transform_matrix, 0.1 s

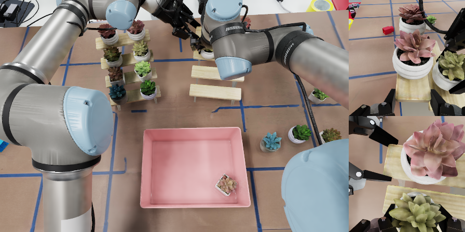R 704 -121 162, 37 -1 -93, -2 -100 0, 60. L 778 -81 178, -12 -76 -64, -99 15 0, 51. Camera 165 -18 802, 41 3 -91, -1 -100 -4
right matrix: 0.928 -0.022 0.373 0.704 -0.021 -1.000 -0.007 -0.121 0.373 -0.001 -0.928 0.162; gripper: 0.060
left matrix: -0.099 -0.988 -0.118 0.778 -0.633 0.154 -0.759 -0.081 0.768 0.000 -0.641 0.178; gripper: 0.051

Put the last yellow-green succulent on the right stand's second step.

right matrix: 0.927 -0.021 0.375 0.710 -0.021 -1.000 -0.006 -0.121 0.375 -0.003 -0.927 0.155; gripper: 0.026
left gripper: 0.011
